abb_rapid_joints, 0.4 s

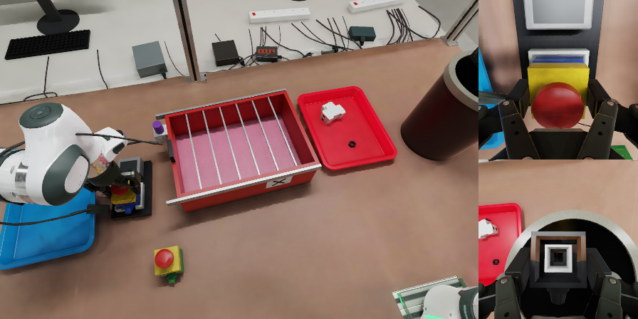R joints -116 74 111 -128 -77 112 25, 544 -771 327, 50 -4 -87, -11 -99 -1, 63. L joints -47 20 20 -125 -13 144 -14, 497 266 76, 1 0 -100, -8 -100 0, 63. Camera 143 -7 790, 47 -10 -88, -22 -98 -1
T_ROB_R: MoveAbsJ [-115.6,74.4,110.8,-128.1,-76.9,111.8,25.3], vmax, fine, tool0;
T_ROB_R: g_MoveTo 63.1;
T_ROB_L: MoveAbsJ [-46.7,20.3,19.6,-125.1,-13.3,144.0,-14.2], vmax, fine, tool0;
T_ROB_L: g_MoveTo 63.0;

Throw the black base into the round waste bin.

T_ROB_R: MoveAbsJ [-115.8,73.9,111.2,-128.5,-77.2,111.7,25.6], vmax, fine, tool0;
T_ROB_R: g_MoveTo 23.0;
T_ROB_L: MoveAbsJ [-46.7,20.8,19.5,-125.2,-13.3,144.4,-14.3], vmax, fine, tool0;
T_ROB_L: g_MoveTo 22.3;
